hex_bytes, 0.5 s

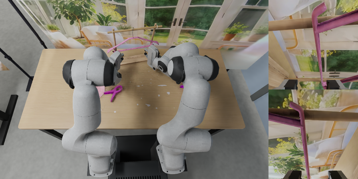R 91 994 830, -69 4 73, 2 100 -3, 31. L -89 998 786, 61 6 79, 11 -99 -1, 34. Camera 1154, 0 89 46, 100 0 0

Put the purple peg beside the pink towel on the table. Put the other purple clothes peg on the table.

7A08A44C141A78077F8636DC7BA62B98F433BC1921
